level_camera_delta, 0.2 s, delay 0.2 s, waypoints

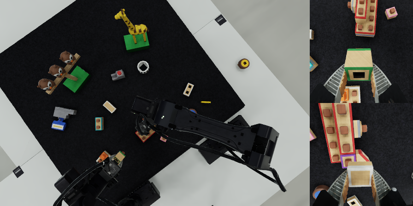R 5 697 -7, -12 99 -1, -63 -7 78, 31. L -153 664 -194, 37 82 43, 74 2 -68, 31. Camera 833, 0 100 6, 100 0 0

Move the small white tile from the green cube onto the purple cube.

R518524495498496488478 L500500501500500500478
